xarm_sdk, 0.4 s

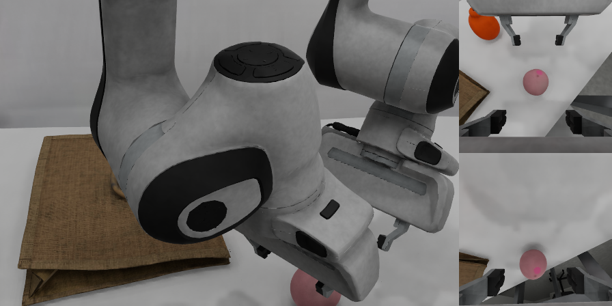R 257 -172 96, -39 40 -83, -72 -69 1, 76. L 165 -70 118, 19 -19 -96, -72 -70 0, 76. Camera -233 24 516, 85 -4 -52, -5 -100 0
right.set_servo_cartesian([257.4, -172.1, 95.6, 179.4, 34.1, -46.4])
right.set_gripper_position(830)
left.set_servo_cartesian([164.8, -69.7, 118.3, 179.9, -15.6, -45.9])
left.set_gripper_position(833)

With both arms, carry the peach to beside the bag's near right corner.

right.set_servo_cartesian([261.5, -170.3, 95.9, 179.5, 34.1, -46.3])
right.set_gripper_position(845)
left.set_servo_cartesian([165.5, -71.7, 116.2, 180.1, -15.7, -46.1])
left.set_gripper_position(850)
